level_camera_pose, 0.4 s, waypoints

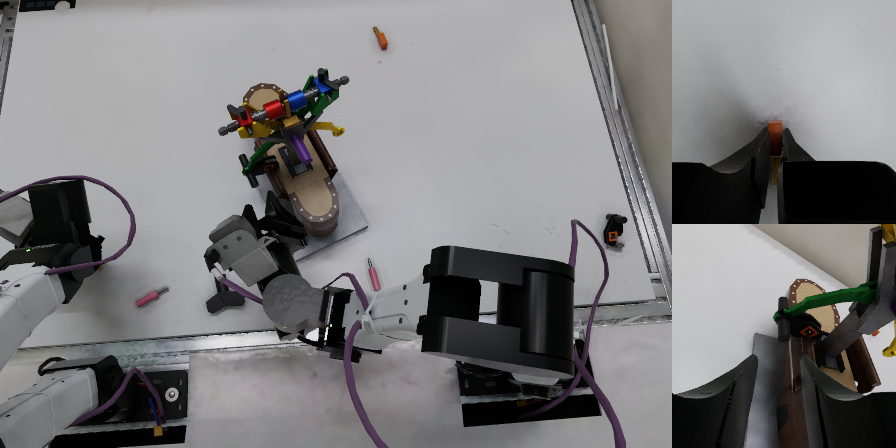R -118 667 266, -41 -2 91, 83 -41 37, 36. L -438 783 228, -63 70 33, 45 -2 89, 11. Camera 804, -1 94 33, 100 1 0
R470667317459498591583459537036 L390696307437570533545498589011

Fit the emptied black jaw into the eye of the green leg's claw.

R470667316459498591584459537036 L390696307437571532545499590026
